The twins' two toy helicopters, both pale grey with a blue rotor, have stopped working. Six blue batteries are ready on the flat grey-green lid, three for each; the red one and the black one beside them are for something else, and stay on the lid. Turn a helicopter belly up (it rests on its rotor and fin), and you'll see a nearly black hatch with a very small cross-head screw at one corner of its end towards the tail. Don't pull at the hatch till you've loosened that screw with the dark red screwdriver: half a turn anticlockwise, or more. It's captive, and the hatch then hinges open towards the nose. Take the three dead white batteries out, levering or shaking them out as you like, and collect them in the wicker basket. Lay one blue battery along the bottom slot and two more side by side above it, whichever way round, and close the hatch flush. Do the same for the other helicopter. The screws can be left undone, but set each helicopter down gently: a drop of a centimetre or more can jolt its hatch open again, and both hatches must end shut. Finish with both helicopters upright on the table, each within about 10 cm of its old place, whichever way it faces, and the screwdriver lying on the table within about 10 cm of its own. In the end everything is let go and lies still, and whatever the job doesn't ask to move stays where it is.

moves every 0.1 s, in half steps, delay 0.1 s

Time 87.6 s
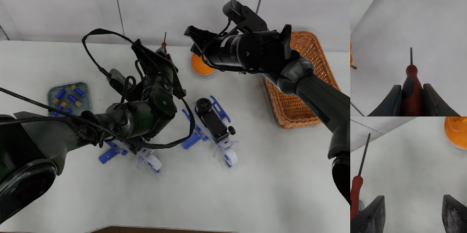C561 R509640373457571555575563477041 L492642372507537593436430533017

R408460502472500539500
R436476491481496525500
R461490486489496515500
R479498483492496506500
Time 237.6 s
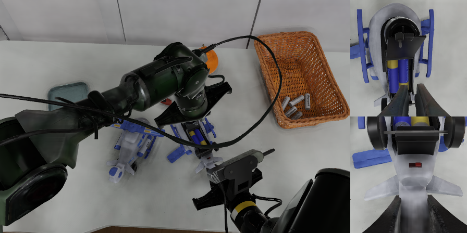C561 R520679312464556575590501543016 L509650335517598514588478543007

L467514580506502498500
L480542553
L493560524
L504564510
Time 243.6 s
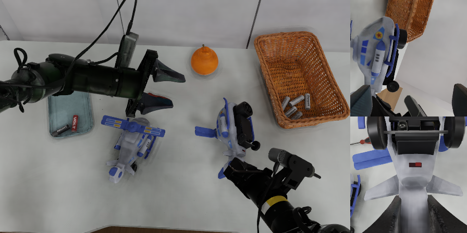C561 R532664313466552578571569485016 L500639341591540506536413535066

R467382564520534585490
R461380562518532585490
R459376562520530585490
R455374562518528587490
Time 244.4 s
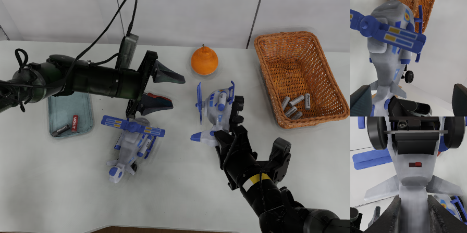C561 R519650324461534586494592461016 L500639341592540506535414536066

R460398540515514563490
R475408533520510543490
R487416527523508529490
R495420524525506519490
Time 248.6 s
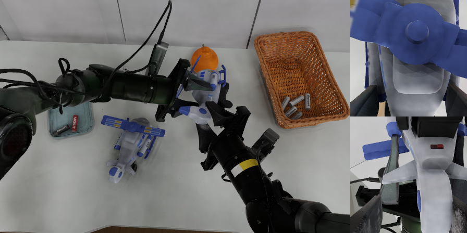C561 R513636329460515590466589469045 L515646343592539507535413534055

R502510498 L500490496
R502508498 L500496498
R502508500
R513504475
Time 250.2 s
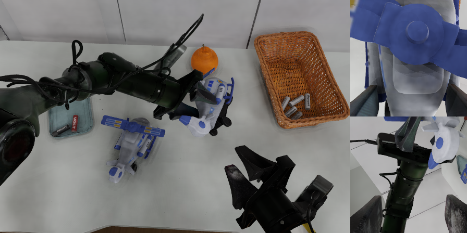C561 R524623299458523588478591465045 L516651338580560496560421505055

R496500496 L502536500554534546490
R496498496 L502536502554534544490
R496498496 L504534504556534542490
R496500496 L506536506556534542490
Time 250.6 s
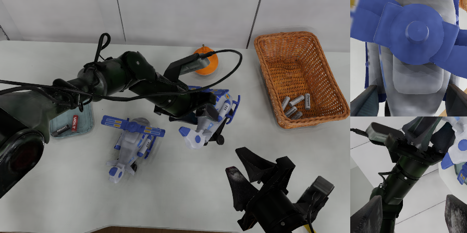C561 R524623298457523587478591465045 L516657334562578496574439471055

R496500498 L510538508556534540490
L512538507556536540490
L514542507554536540490
L516548509552536538490
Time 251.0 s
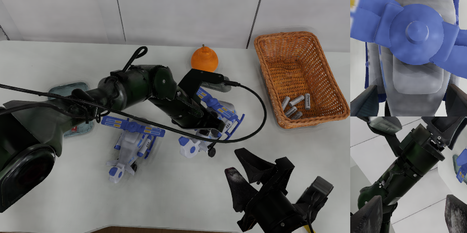C561 R523624298457524587479591465045 L517663331543590504574467441055

L520550509552534536490
L523540513545528528490
L525530517539524520490
L521514521528514507490
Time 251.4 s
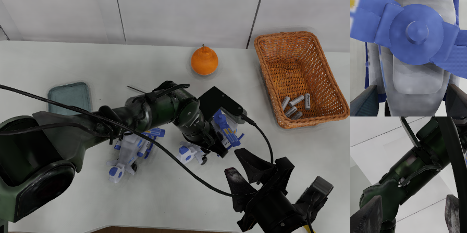C561 R523624298457524587478591465045 L517671328525596515565494425055

L521502523520508499490
L521494523516504493490
L519496519512502493490
L519496519512502493490
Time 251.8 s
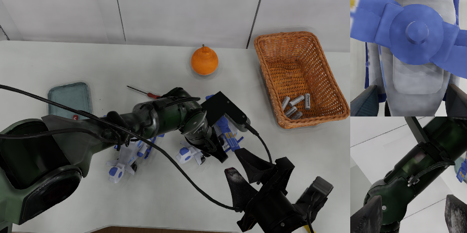C561 R523624298457524587478591464045 L517672329524595518564498423055

L519496517512502493490
L517496515510502496490
L510498510506502498490
L506500504
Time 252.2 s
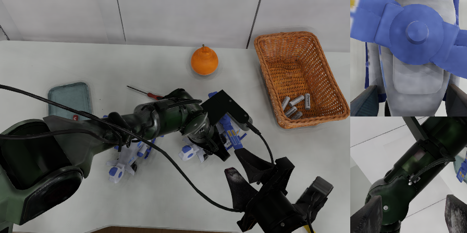C561 R523624298457524587478591464045 L519672331526594522563501422055

L504498504
L504496502
L502496502
hold
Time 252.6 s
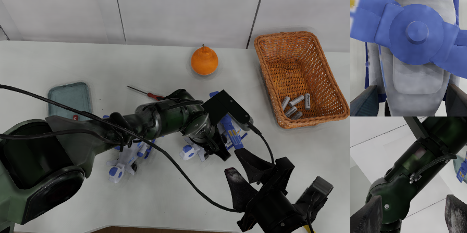C561 R523624298457524587478591464045 L520672331526594522563501422055

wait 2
R528512505503496484500 L498516498498498498490
R558526509505492468500 L498532498
R581538510510486452500 L496536498
R584544508513482441500 L492536496
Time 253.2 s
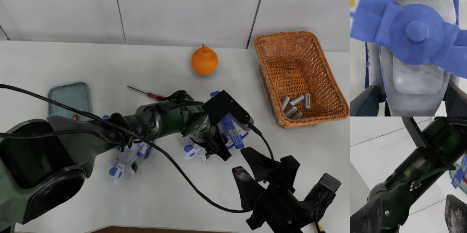C561 R530626300457527586490593466045 L520674332528593523563501422055

R572540509515480437500 L492526496
R560534509515480437500 L492520496
R553524516513480435500 L494518498
R549518520511482435500 L492518498
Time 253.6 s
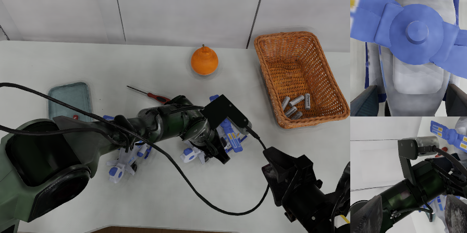C561 R541632302460534585524593474045 L520676331528593523563501422055

R551510530507482432500 L492516498
R554500538505482430500 L492512496
R562490547503482428500 L492510496496498500514
R568492551497482426500 L492510496496498500514
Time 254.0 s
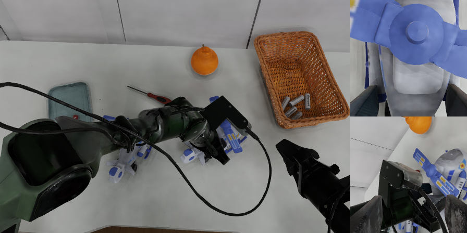C561 R551633308468544584559579481045 L520677331528593523563501422056

R578486555493482426500 L492508498498498500512
R587482556491482426500 L490510494
R595476558491480428500 L490510492
R601470558491480428500 L492508494
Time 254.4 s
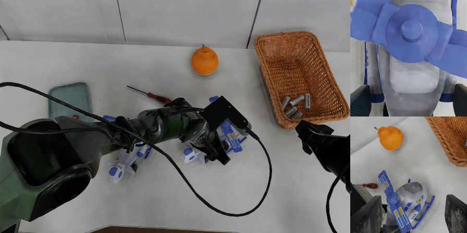C561 R564630317481558579587548486045 L520678331528593523563500422067

R601464556493480430500 L486476491
R600460554493480432500 L477446485
R586462544493482442500 L469416479
R572466537494484454500 L463404474
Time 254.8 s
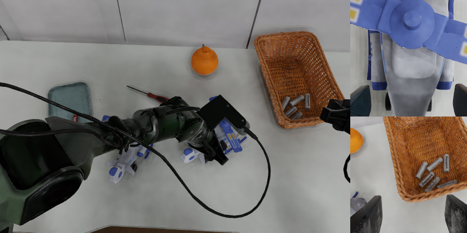C561 R580624326496566575599512495045 L518670330529593524563500422067

R543482522497490472500 L439400485498494500500
R521492511497496488500 L418400500500488500500
R508500504 L394400511502480498500
R504500502 L382400513504478498500
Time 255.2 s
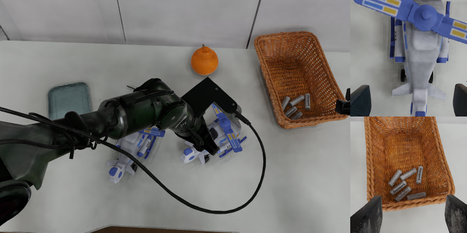C561 R585622329500567574600500500045 L508652330530591527568499426067

R504498502 L372404506506476496500
R504498502 L368408500508474496500
L365414486508474496500
L363420478508472498500
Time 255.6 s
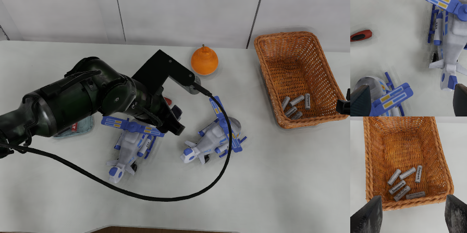C561 R586622329500567574600500500045 L487634331531588536577500437067

L360428466508470498500
L356436458508470498500
L356446446510468498500
L357454436510468498500
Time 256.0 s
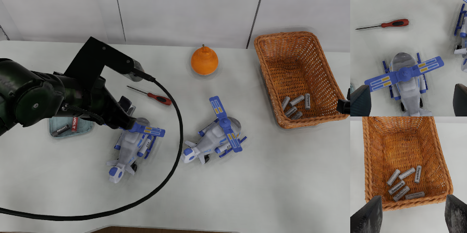C561 R586622329500567574600500500045 L464621325527584547587500451067

L360466422512466497500
L364476412512464499500
L369492400512462499500
L373504393512458499500
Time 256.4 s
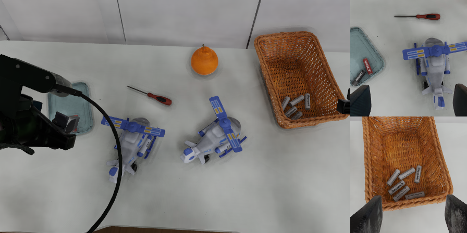C561 R586622329500567574600500499045 L443614311520578560595501468067

L385524387514456499500
L395538384514454499500
L409554390516454499500
L425564395516456501500
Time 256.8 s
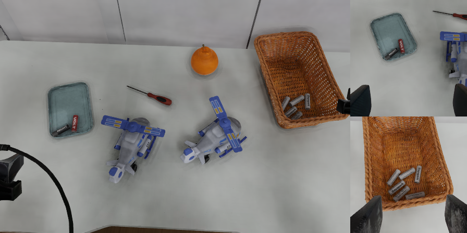C561 R586622329500567574600500499045 L423617292503568573600501495067

L452566416512466499500
L461560434508468500500
L474540463502480500500
L485522483498488500500
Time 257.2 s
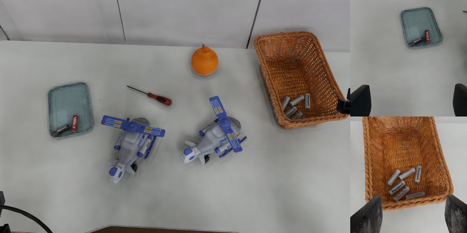C561 R586622329500567574600500499045 L418626280492562578599500511067

L492510494496494500500
L494506496
L494506496
L494506496
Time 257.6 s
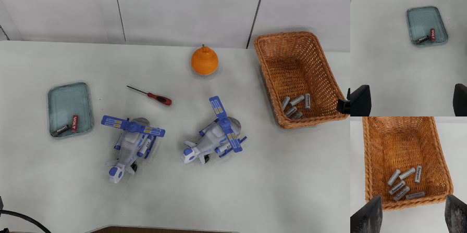C561 R586622329500567574600500499045 L418627280491562578599500512067

L496506498
L496504498
hold
hold
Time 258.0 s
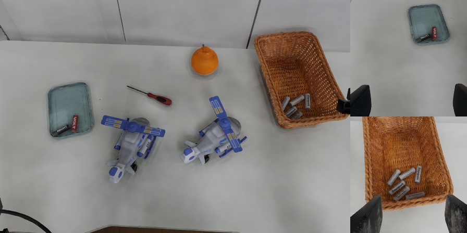C561 R586622329500567574600500499045 L417627279490563577599500513067

hold
hold
hold
hold
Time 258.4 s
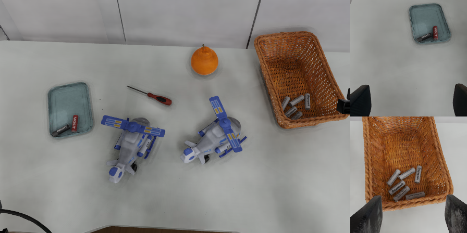C561 R586622329500567574600500499045 L417627279490563577599500513067

hold
hold
hold
hold
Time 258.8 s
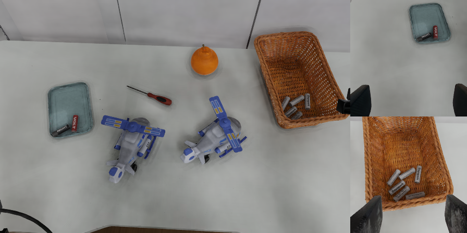C561 R586622329500567574600500499045 L417627279490563577599501513067

hold
hold
hold
hold
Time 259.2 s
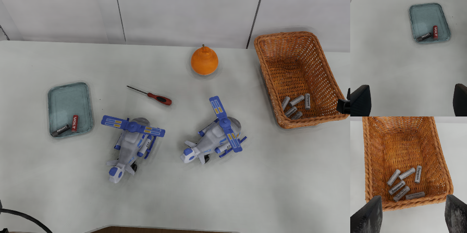C561 R586622329500567574600500499045 L417627279490563577599501513067

done
